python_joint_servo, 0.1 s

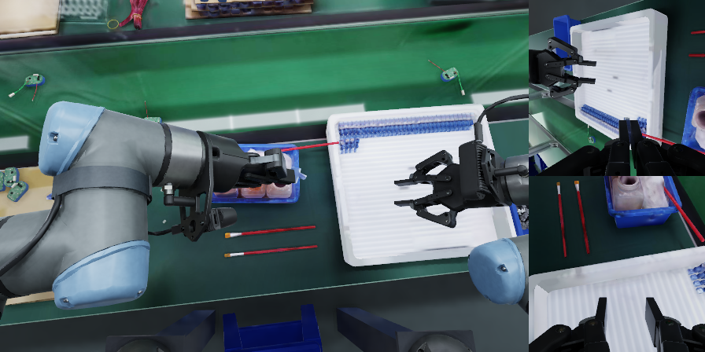R joints -80 -79 -142 -35 128 -69, 350 -213 152, 8 64 -77, 99 -12 0, 35. L joints -82 -70 -129 -76 41 -173, 354 19 265, 5 -76 -65, -4 65 -76, 4. Camera 213 61 756, 28 -1 -96, -1 -100 1
right.servo_j([-1.395, -1.387, -2.486, -0.604, 2.233, -1.202])
right.gripper.move(0.035)
left.servo_j([-1.430, -1.220, -2.259, -1.330, 0.713, -3.028])
left.gripper.move(0.004)

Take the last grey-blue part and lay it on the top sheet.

left.servo_j([-1.269, -1.257, -2.281, -1.334, 0.747, -2.937])
left.gripper.move(0.000)
